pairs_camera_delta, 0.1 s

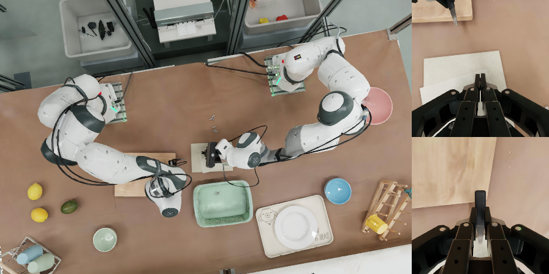R -167 132 1310, -6 -51 86, -13 -85 -51, 12. L -9 85 1312, -62 -4 79, 10 -100 2, 4. Camera 1380, 0 -8 -100

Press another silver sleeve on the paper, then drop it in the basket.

R: position x=+0 y=+0 z=+0 grip=-12 | L: position x=-19 y=+23 z=-24 rotation rx=+3.9 ry=+2.1 rz=-12.1 grip=-4
